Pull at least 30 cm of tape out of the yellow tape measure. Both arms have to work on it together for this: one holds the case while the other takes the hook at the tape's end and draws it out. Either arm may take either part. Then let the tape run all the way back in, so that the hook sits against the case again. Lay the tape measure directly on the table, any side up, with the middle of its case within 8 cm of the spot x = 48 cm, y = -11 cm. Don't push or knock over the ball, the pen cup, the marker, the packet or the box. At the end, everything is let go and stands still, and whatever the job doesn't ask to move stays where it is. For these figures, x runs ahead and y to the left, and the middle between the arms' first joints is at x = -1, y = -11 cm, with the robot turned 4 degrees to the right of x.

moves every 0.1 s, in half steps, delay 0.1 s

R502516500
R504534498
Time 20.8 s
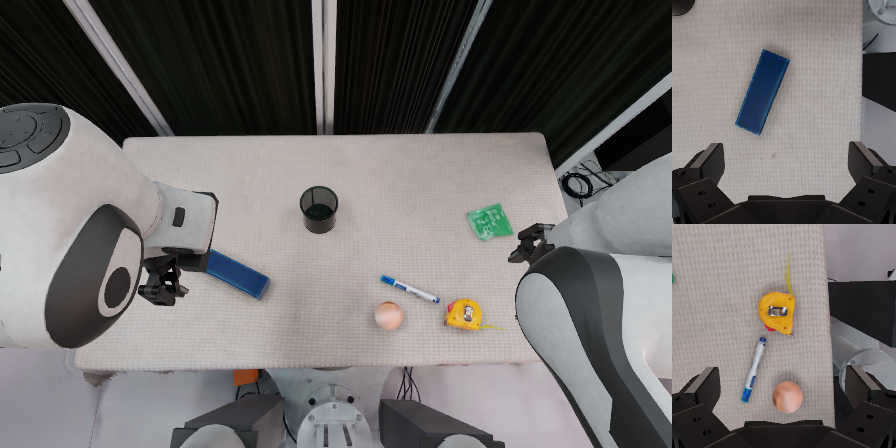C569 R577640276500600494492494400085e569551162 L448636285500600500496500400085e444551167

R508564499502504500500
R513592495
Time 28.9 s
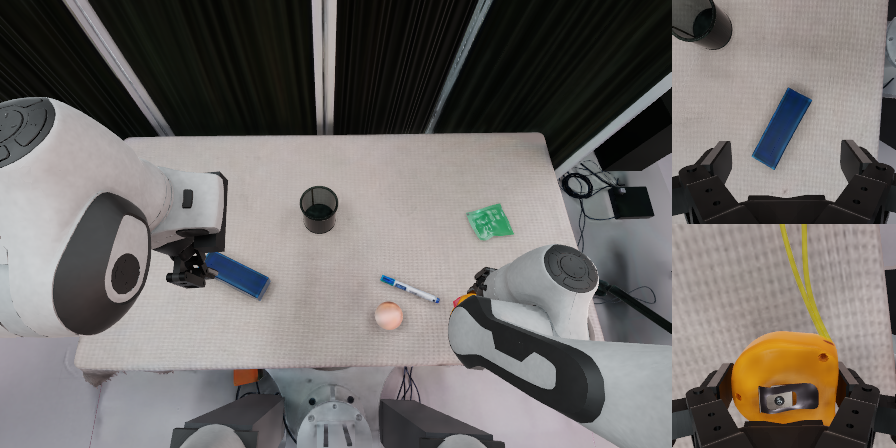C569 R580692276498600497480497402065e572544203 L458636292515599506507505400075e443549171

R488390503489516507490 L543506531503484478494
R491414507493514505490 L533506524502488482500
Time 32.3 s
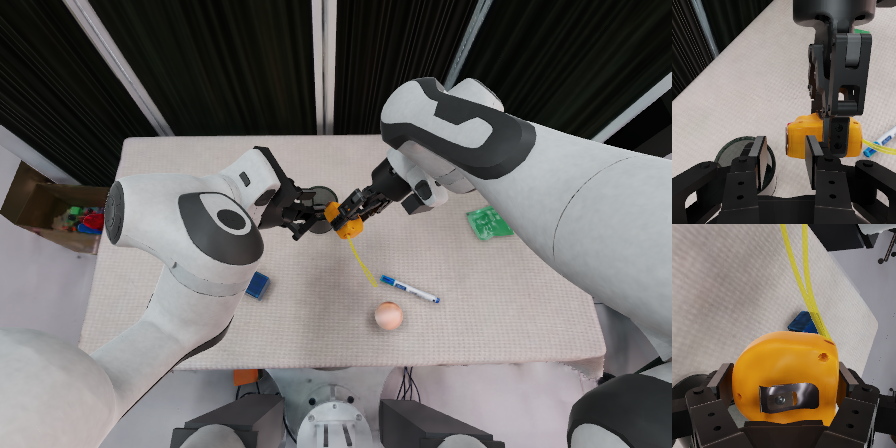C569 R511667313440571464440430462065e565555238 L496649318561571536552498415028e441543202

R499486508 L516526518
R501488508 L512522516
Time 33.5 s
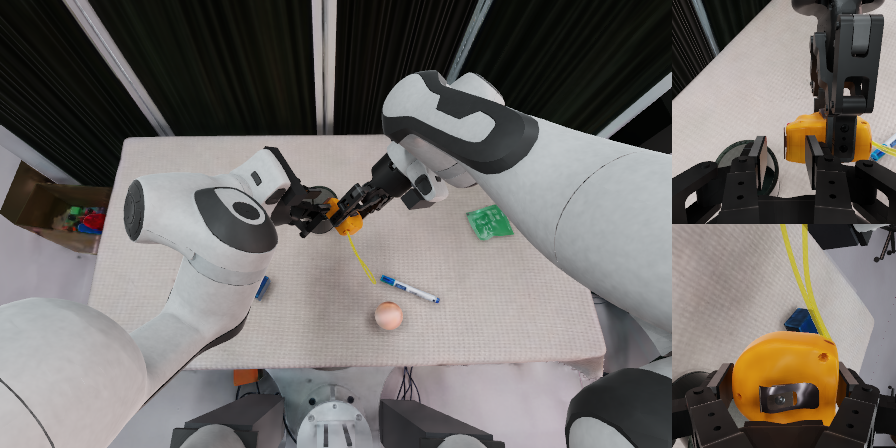C569 R511665314439570463440429464065e565555238 L498653320560571536552499415028e444543207

hold
hold
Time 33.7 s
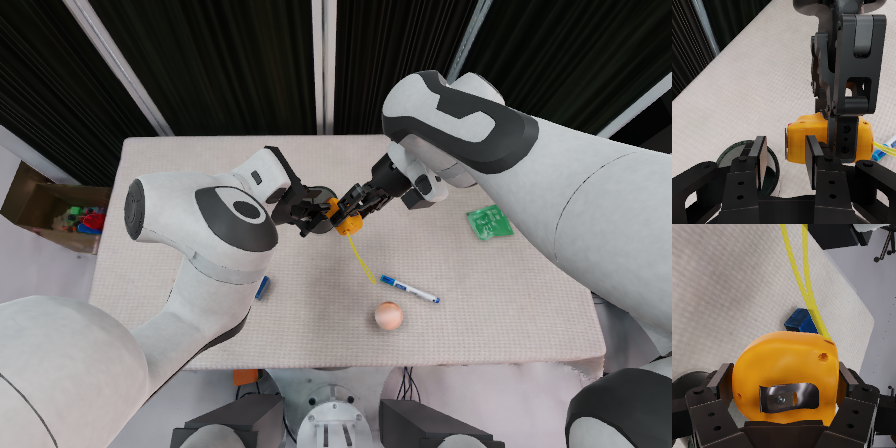C569 R511665314440571463439429464065e565555238 L498653320560571536552499415028e444543207

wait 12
L506506501
L514514504
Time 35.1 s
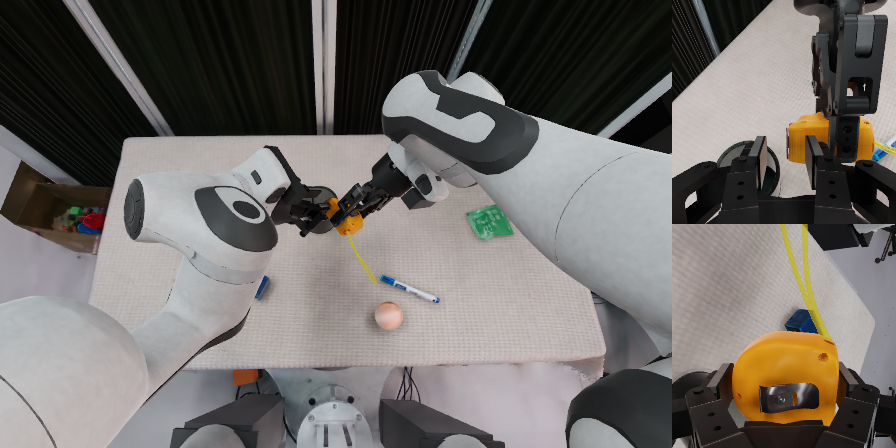C569 R511665314440571463439429463065e565555238 L498653320560571537553499415028e444543207

L519524506
L523532511
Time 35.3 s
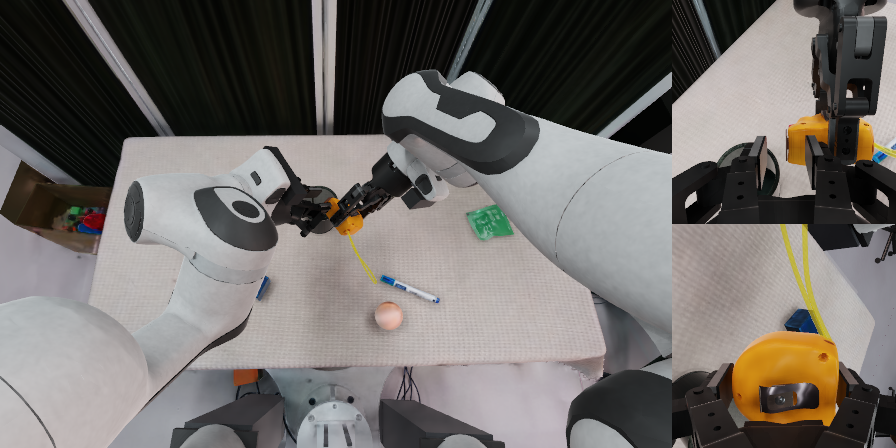C569 R511665314440571463439429463065e565555238 L499652320561570537553499415028e444543207

L522536515
L520538520
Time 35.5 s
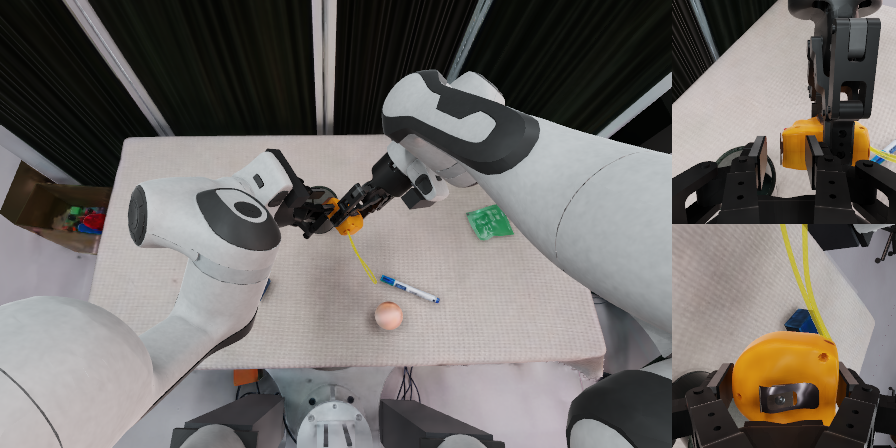C569 R511665314440571463439429463065e565555238 L500654320562569537552499415028e444543208

L516532522
L516528522
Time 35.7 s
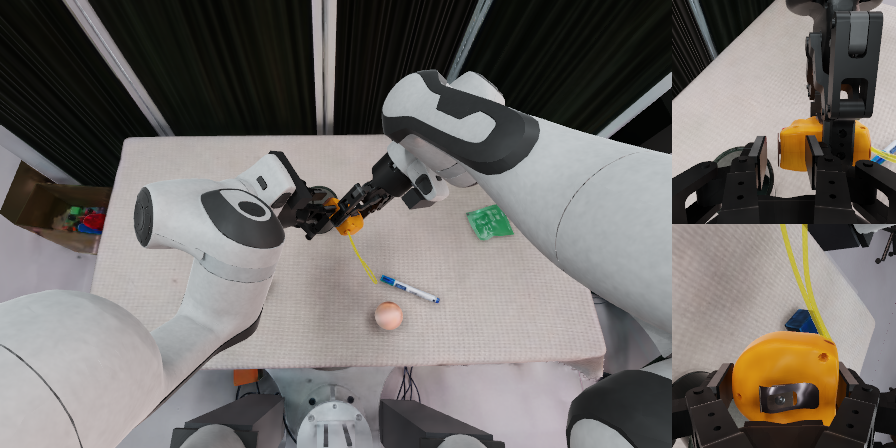C569 R511665314440571463439430463065e565555238 L501655320562569537553499415028e445543209

L512524520500500504494
R496500498 L510524517500500504494
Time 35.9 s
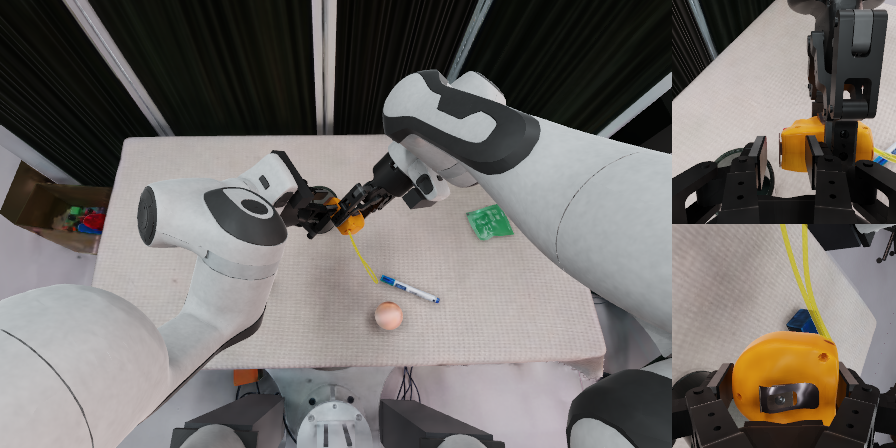C569 R512665315440571464439430463065e565555238 L502655320562569537552499415028e446543210

R494500497 L508524517497500506490
R493500493 L504524519497500506500
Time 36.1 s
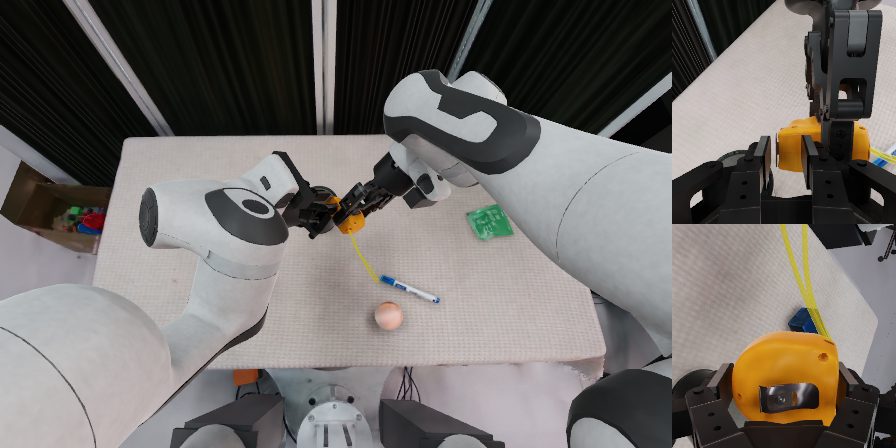C569 R512665315440572464439430463065e565555238 L502655320562569537552499415022e446544210

R493500493 L504524519497500506491
R493498493 L504524521497500506495
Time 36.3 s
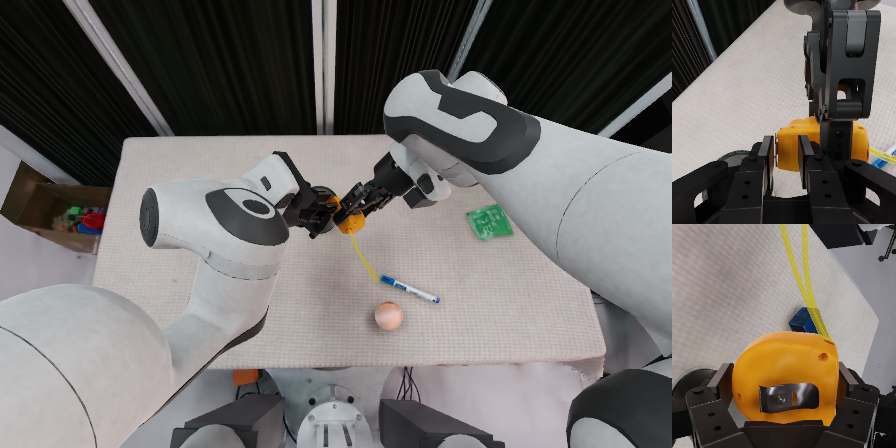C569 R512665315440572464439430463065e565555238 L502655320562569537552499415018e446544210

R493498493 L504524521497500506490
R493498493 L506524519498500504495
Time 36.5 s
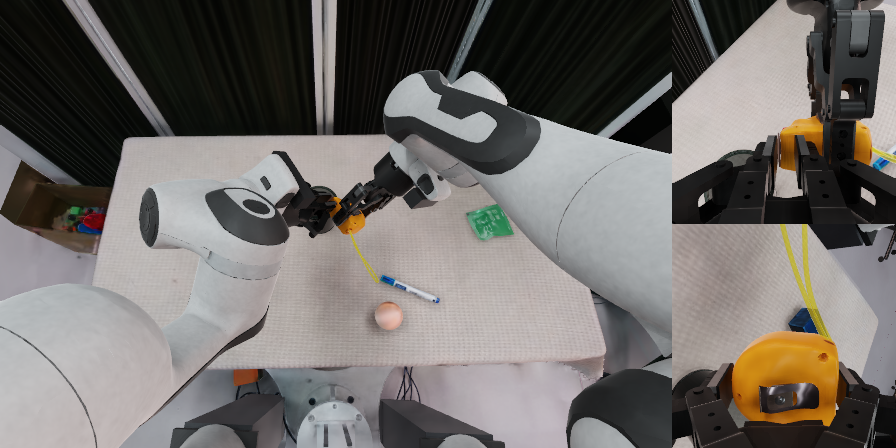C569 R512665315440572464439430463065e565555238 L502655321562569538553500415013e446544210

R493498493 L504524519498500504490
R491498495 L506522515496502504495
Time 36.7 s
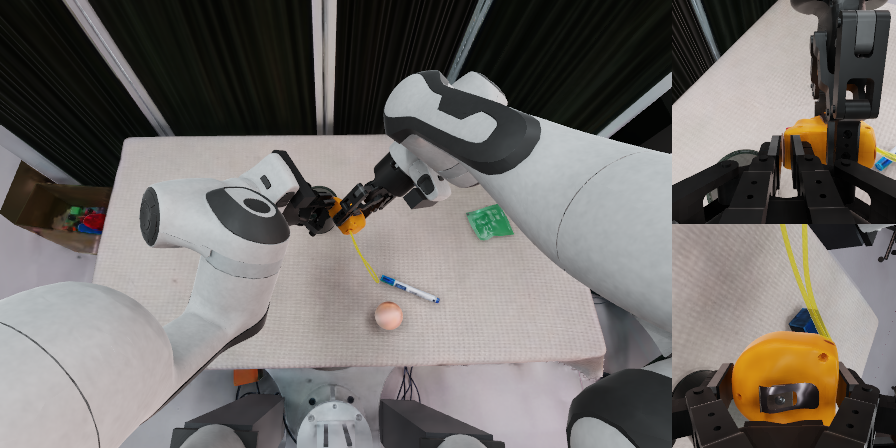C569 R512666315440572464439430463065e565555238 L502655321561569538553500415008e446544210

R491496495 L507522513496502504492
R490496497 L509522511
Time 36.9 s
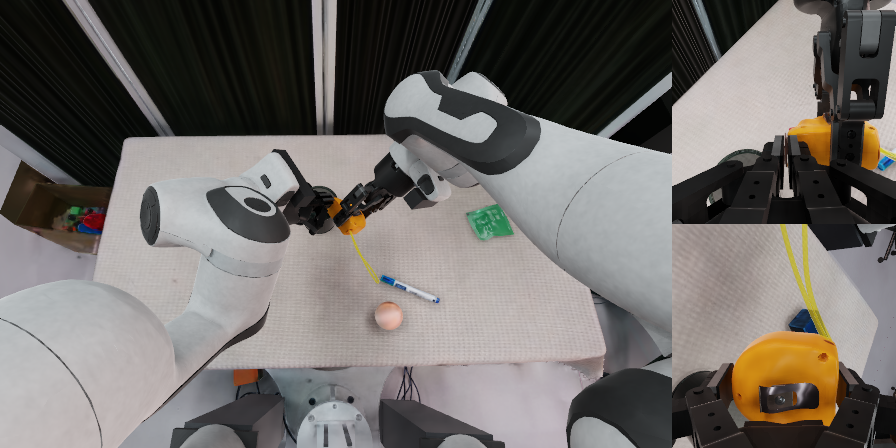C569 R512666315440571464439430463065e565555238 L501655322561570538553500415003e446544210

R490496497 L509522511
R490496497 L509522511
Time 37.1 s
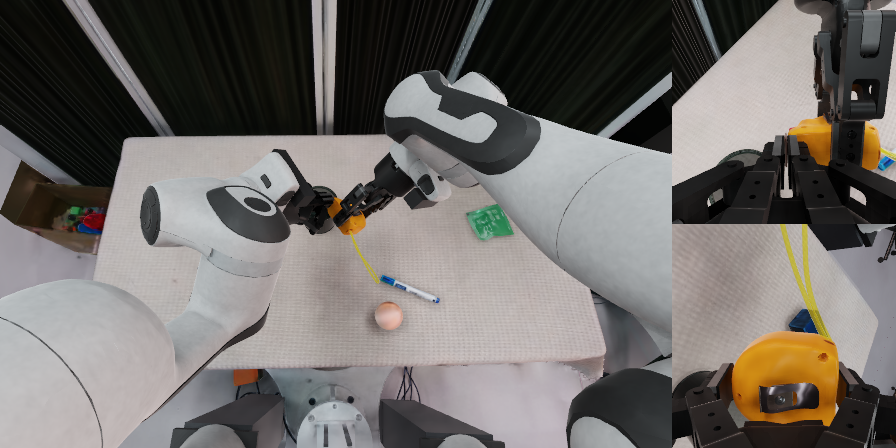C569 R512666315440571464439430463065e565555238 L501655322561570538553500415003e446544210

R490496497 L509522511
R490496497 L509522511
R490496497 L509522511
R490496497 L509522511
R490496497 L509522511
R491496495 L505520511
R493496493 L503518512
R495496489 L496514514
R498496484 L490508517
R503496474 L481504524498500504497
R510496467 L474502531
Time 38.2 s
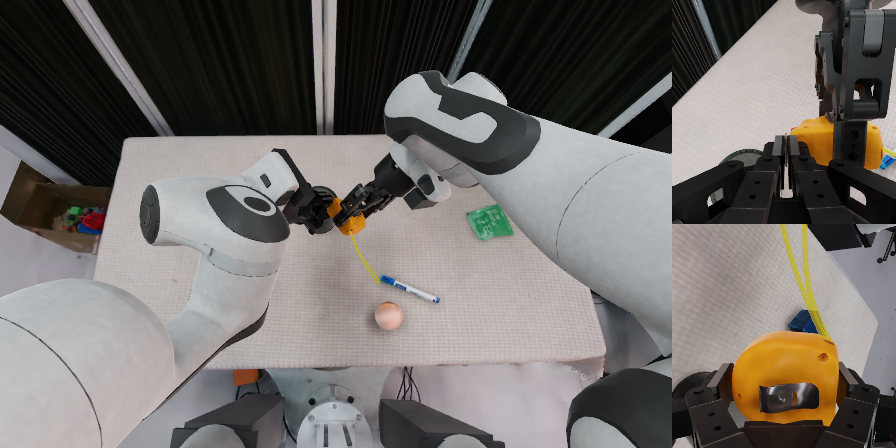C569 R512666314440571463439430463065e565555238 L501655322560570538553501415003e446544210

R522498452 L466500548
R531498439 L459500562498496502497
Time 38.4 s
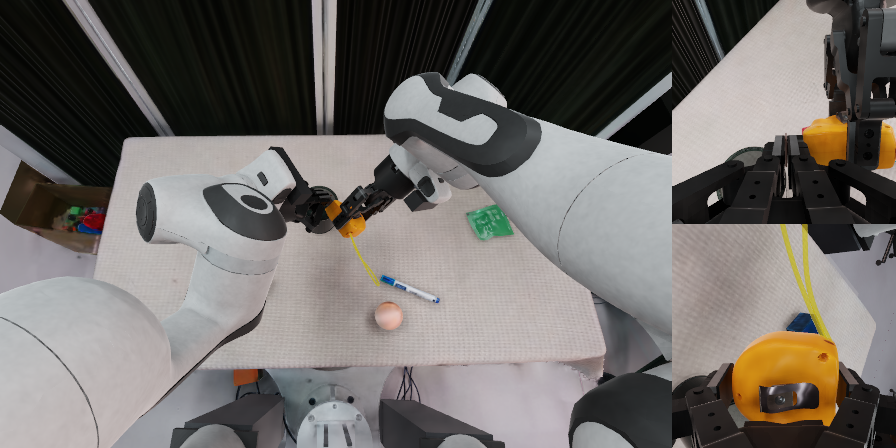C569 R512665312440571462440430463065e565554237 L499655324560570539553502415003e446544211

R545498427 L452500579
R554500420 L451500589498496502497
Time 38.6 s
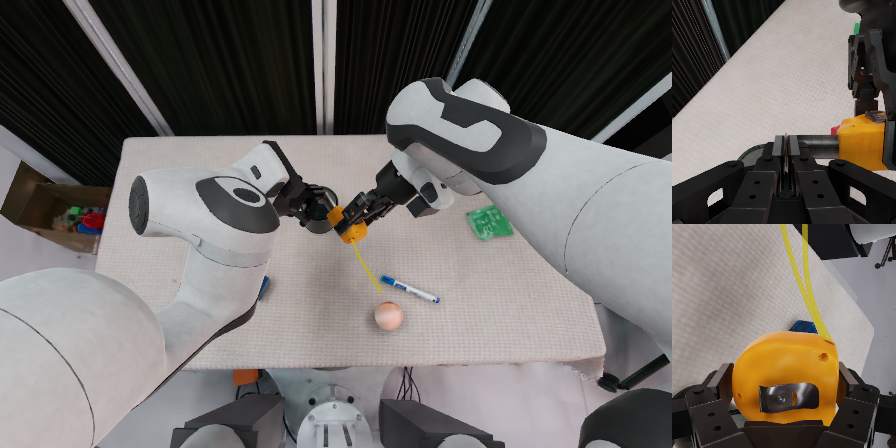C569 R514665308441571462440429463065e566552234 L495654327559570540554503416003e446544213

R558500414 L448500597
R561500412 L446500598
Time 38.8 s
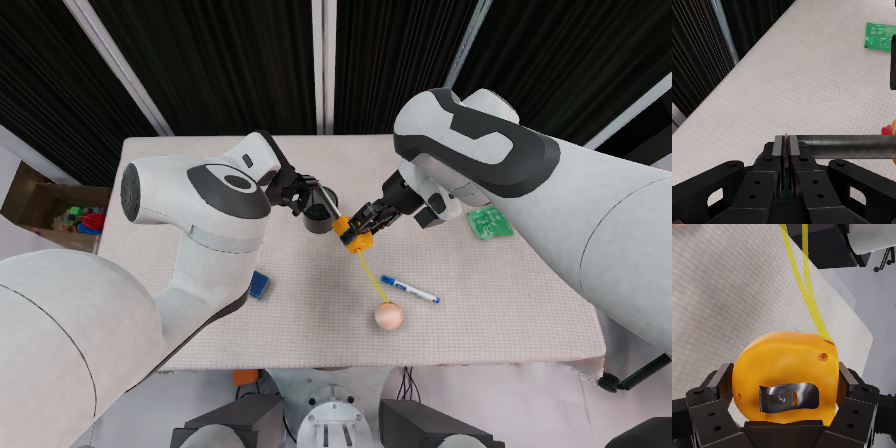C569 R517665302441571462440429463065e567550230 L492654333558570541554504416003e447544216

R561502412 L446502598
R558502416 L447502594
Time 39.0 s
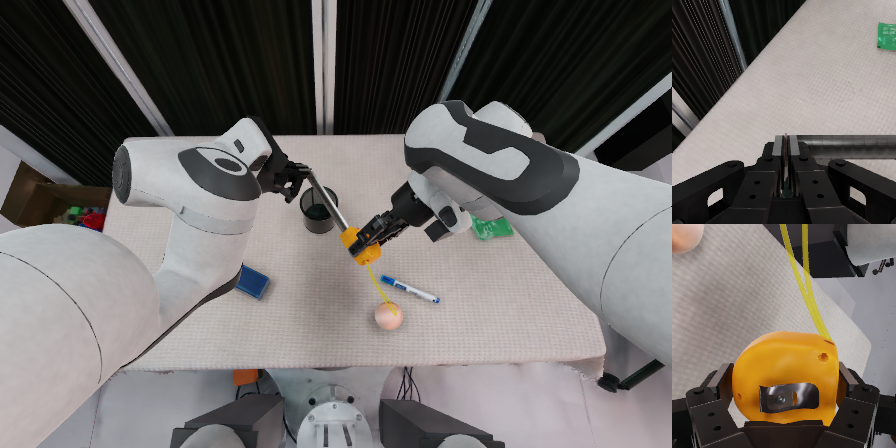C569 R521665297440570461440429463065e568548225 L488653339558570541554505416003e449545219

R546502437 L459504574
R543502445 L464506566494498499497
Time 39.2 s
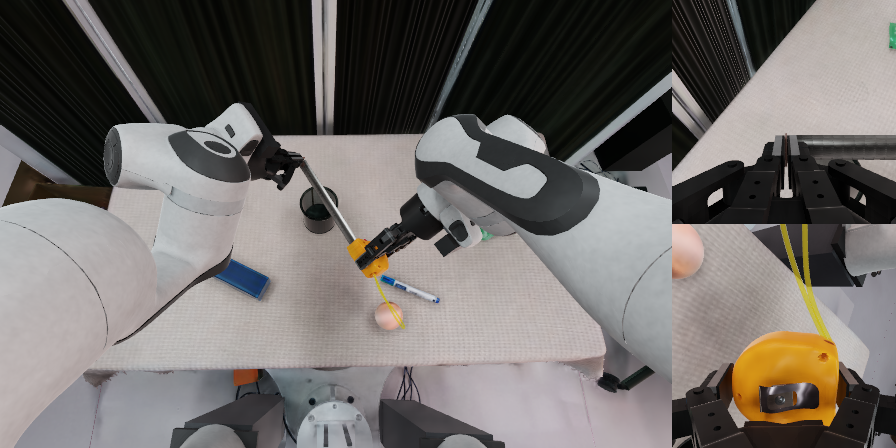C569 R523665291440570462440429463065e568547221 L485653345558570542554505416003e450546223

R540504452 L467506557494498499497
R539504456 L468504553494498499497
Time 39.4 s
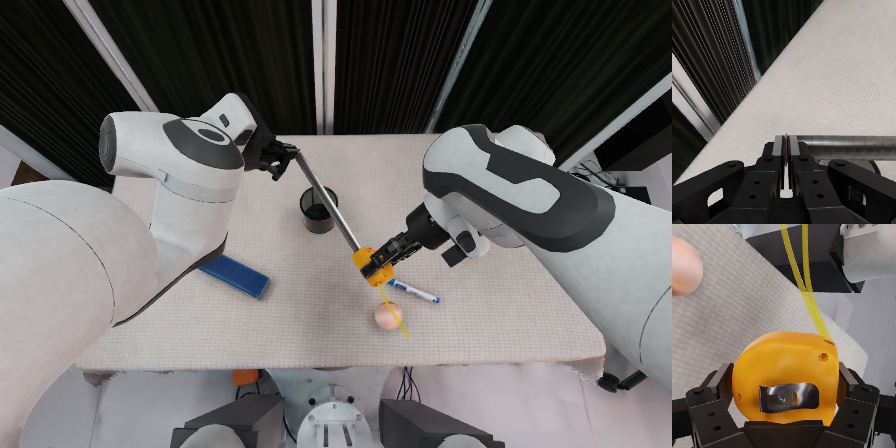C569 R525664288440570462441428463065e569546218 L483653348558570542554505416003e450547226

R539506460 L468504547494498499497
R536506466 L471504543494498499497
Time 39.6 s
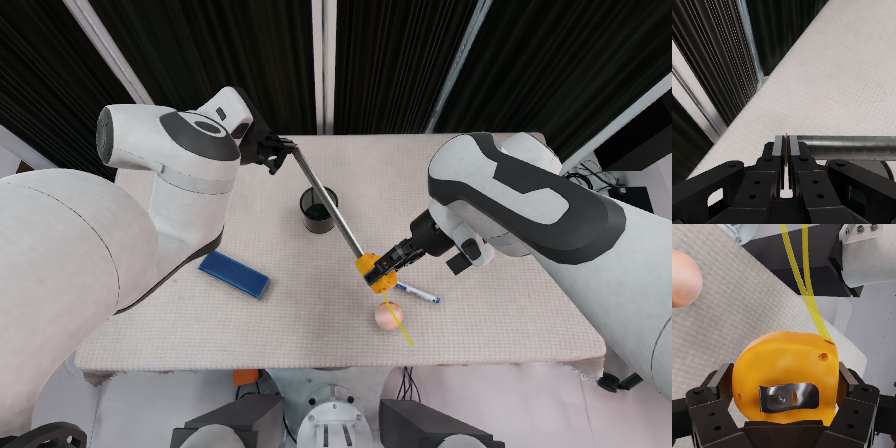C569 R526664285439570462441428463065e569545216 L481653351558570542554506416003e451547228

R534504472 L476504535492498499497
R533504476 L478504532492500499497
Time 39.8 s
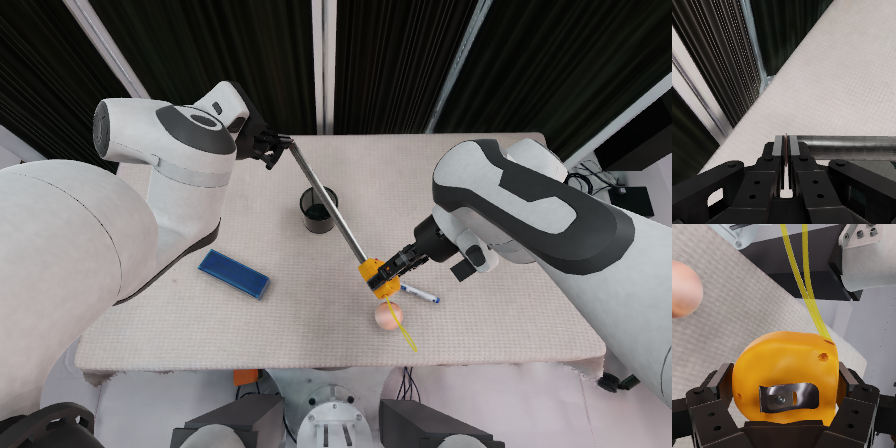C569 R527664283439570462441428463065e569545214 L480653353558570542554506416003e451548229

R531504477 L478504530492500499497
R531504477 L479504528492498499497
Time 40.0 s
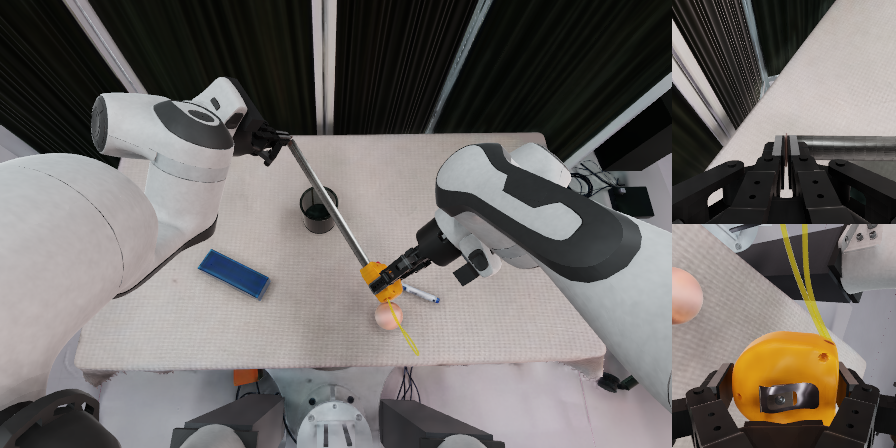C569 R528664282439570462441428463065e570545212 L479653355558570542554506416003e451548230

R531506477 L479506528492498499497
R530506481 L481506522492498499497
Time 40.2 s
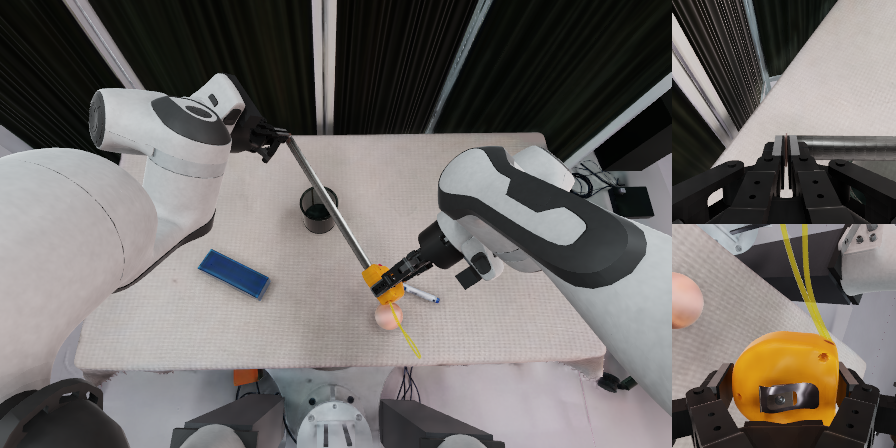C569 R529664281439570462441428463065e570545211 L478652356558570542554506416003e452549231

R526504487 L484506518492498499497
R523504491 L486506513492498499497
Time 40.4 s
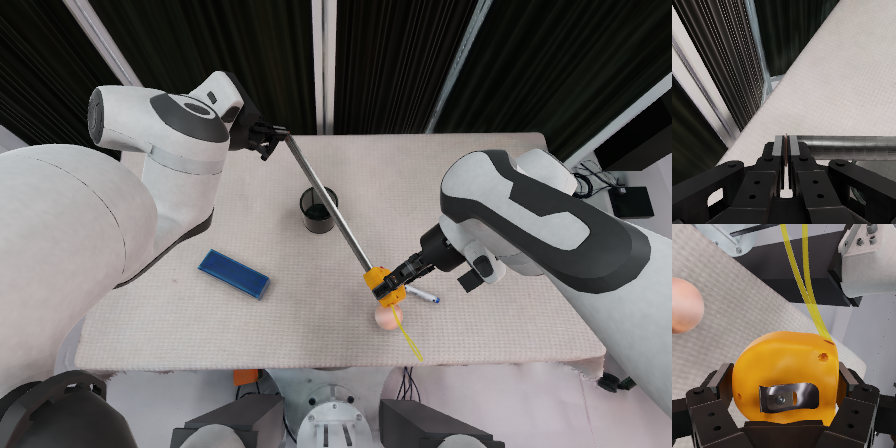C569 R530664280439570462441428463065e570544211 L478652357558570542554506416003e452549232

R521504494 L487506511492498499497
R521504494 L489506509492498499497
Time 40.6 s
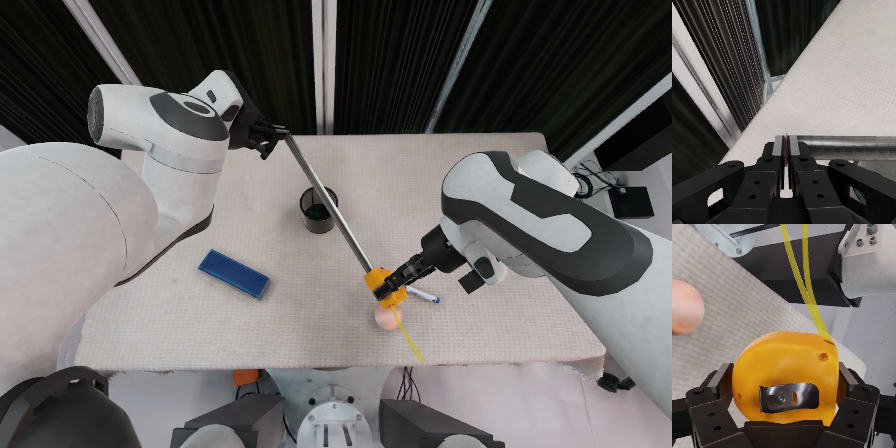C569 R530664280439570462441428463065e570544210 L478652357558570542554506416003e452549232

R521504494 L489506509492498499497
R521504496 L489506509494498499497
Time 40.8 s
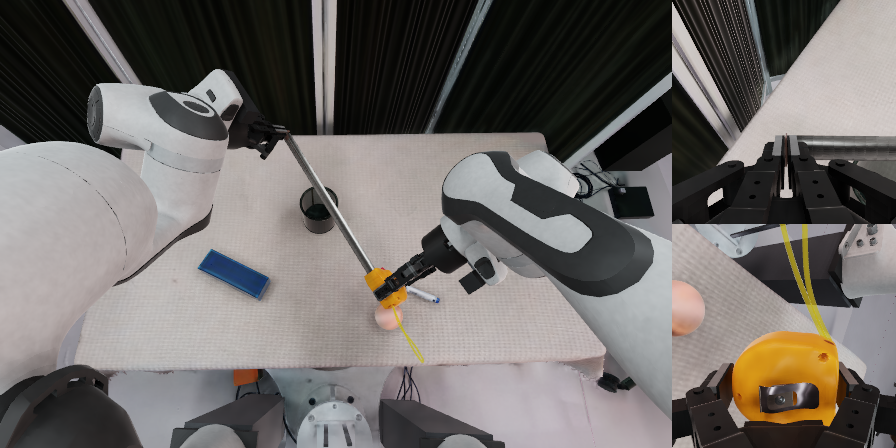C569 R530665279439570462440429463065e570544210 L477652357558570541554504416003e452549232

R514502498 L491506507
R508502499 L496506504
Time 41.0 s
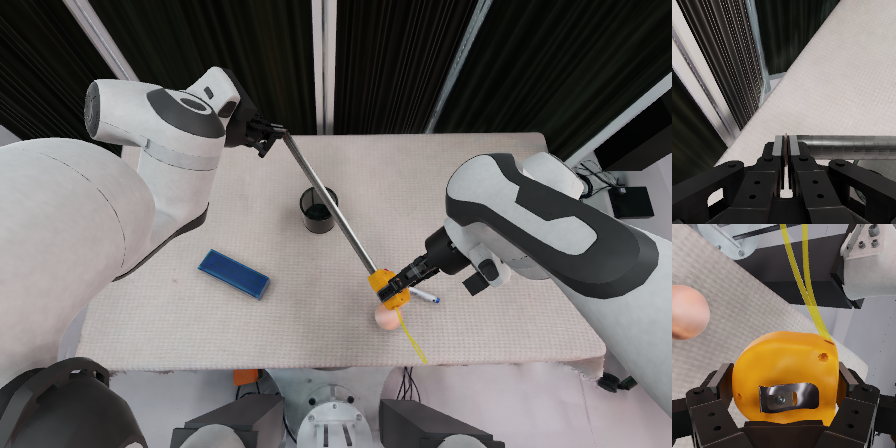C569 R532665279439570463440429464065e570544210 L476653358558570541555503416003e452550233

hold
hold
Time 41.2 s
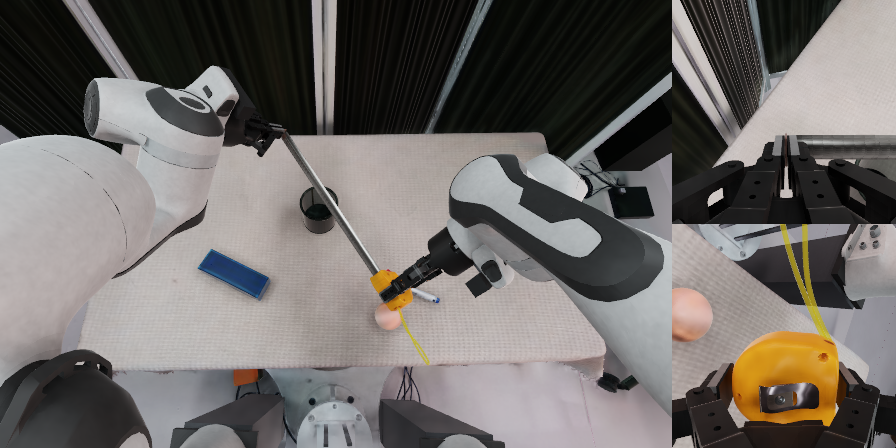C569 R532665279439570463440429463065e570544209 L476653359558571540555503416003e452550234

R498502504
R498502504 L502498498
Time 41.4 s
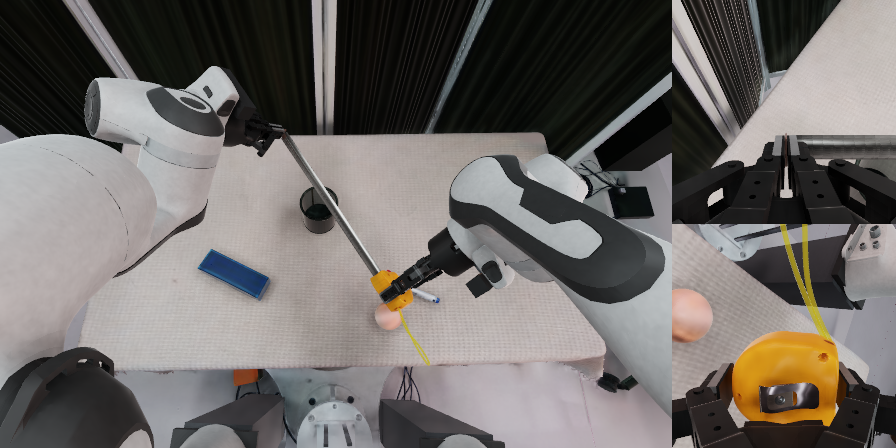C569 R533665279440571463440429463065e570544209 L476653359558571540555503416003e452550234

R498502504 L502498498
R498502504 L502498498
R498502504 L502498496
R498502502 L502498496
L502498496
L502498496
L502498496
L502498496
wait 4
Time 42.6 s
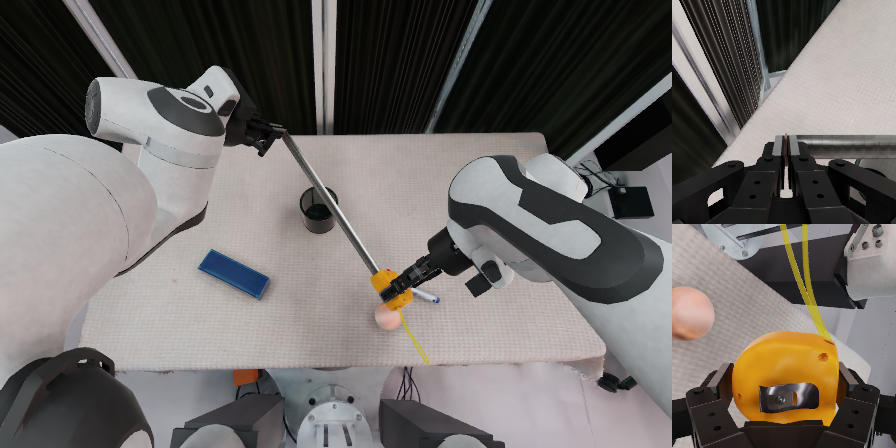C569 R532665279440571463439430463065e570544209 L477653358558571540555503416002e452550234

hold
R493500511 L508500485
R485500524 L515500474
R470500547 L530502451
R458500570 L542502432
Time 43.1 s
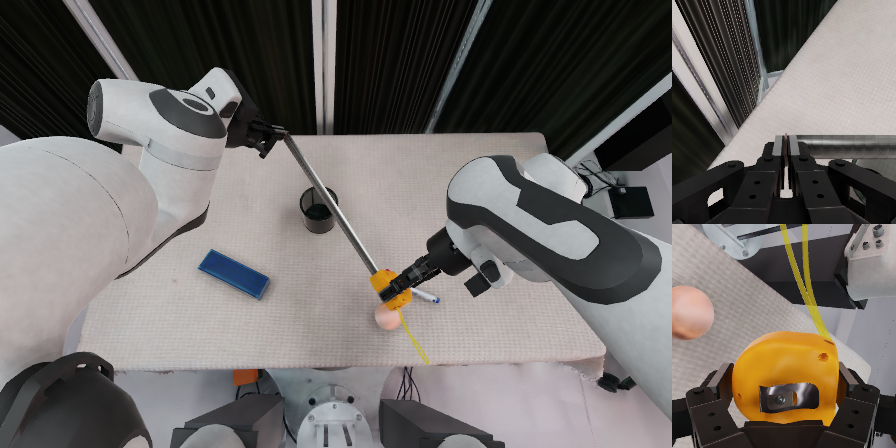C569 R532665280440572464440430462065e570544209 L478654356558571540554502416002e452549232

R449502589 L550502417
R444506600496504504490 L551502409
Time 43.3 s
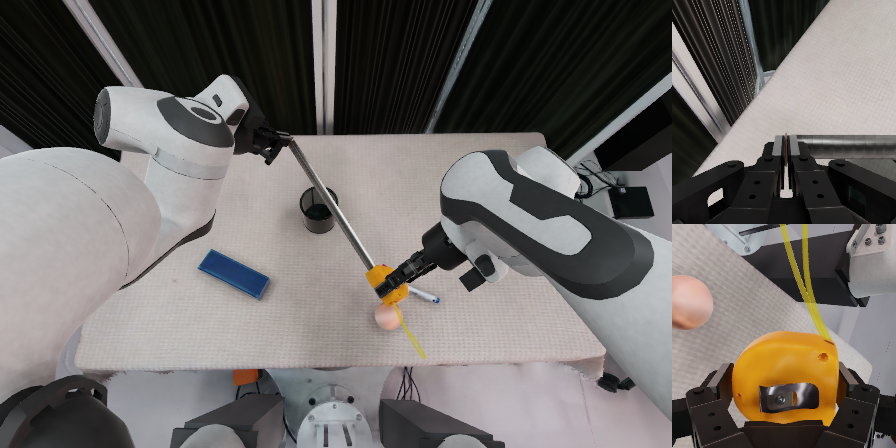C569 R529664283442573464439431461065e569545212 L482654352558571539554503416003e451548229

R440506604495504505490 L551504407
R437508605495504505490 L551504407
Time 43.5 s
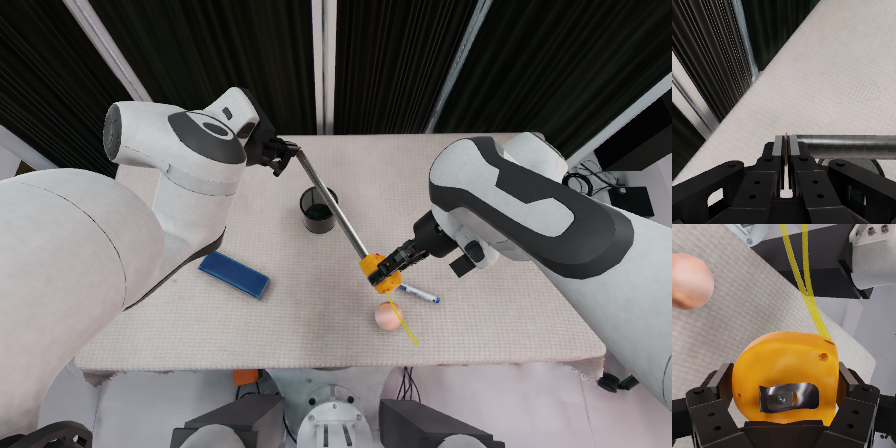C569 R526664289442573464438432461065e569546217 L486654345558572539554502416003e451547225

R435506605495504505490 L551504409500500498497
R434504603495504507490 L551504411
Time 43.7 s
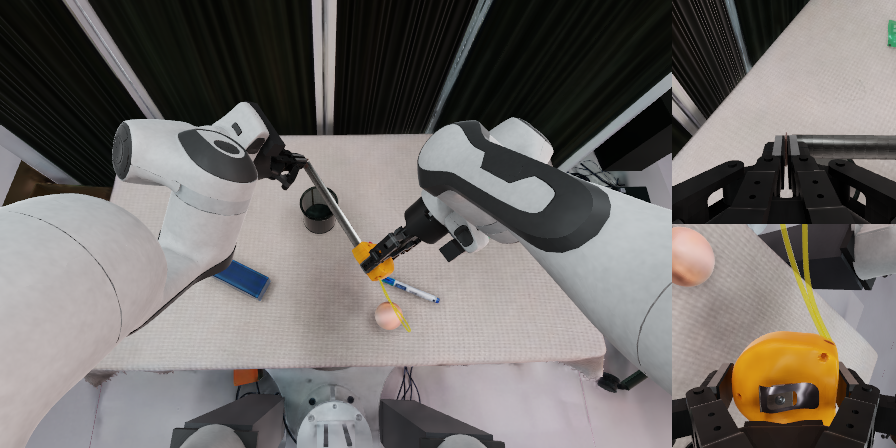C569 R523665295443573463438432461065e568547222 L490655339558572539554502416003e450545221

R438504596495504507490 L546504421500502496497
R444502586495504507490 L540504430
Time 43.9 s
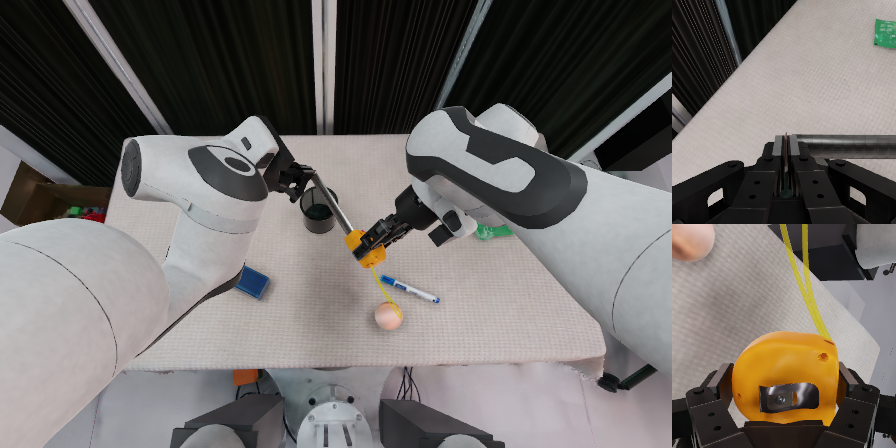C569 R520665301443573463438432461065e567549227 L494655333558572538554502416003e449545217

R452500569495504507490 L531502445500502496497
R459498556495504507490 L523502458
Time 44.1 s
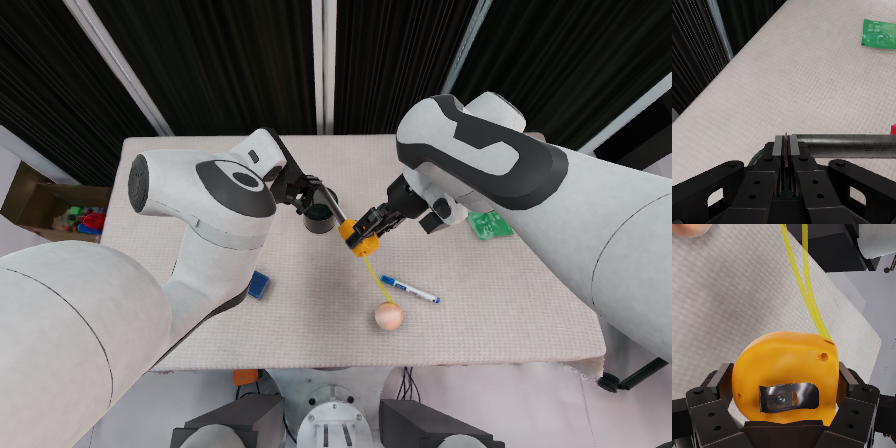C569 R517666306443573463438432461065e566551231 L496656328559572537553501415003e448544214

R467496542495504507490 L515500472500502496514
R474496533495506507490 L512500481502500498511
